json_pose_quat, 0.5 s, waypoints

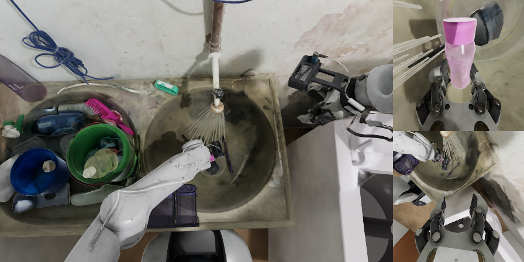R 448 -277 334, 20 29 -93, 80 -59 -1, 60. L 409 1 -162, 9 2 -100, -95 -30 -10, 47. Camera 239 -2 854, 30 -1 -96, -3 -100 0
{"right": {"position": [0.448, -0.277, 0.334], "rotation": [0.086, -0.878, -0.443, -0.159], "gripper": 0.060}, "left": {"position": [0.409, 0.001, -0.162], "rotation": [0.037, -0.805, 0.592, -0.031], "gripper": 0.047}}

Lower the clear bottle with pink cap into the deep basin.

{"left": {"position": [0.407, 0.001, -0.166], "rotation": [0.036, -0.804, 0.592, -0.028], "gripper": 0.066}}
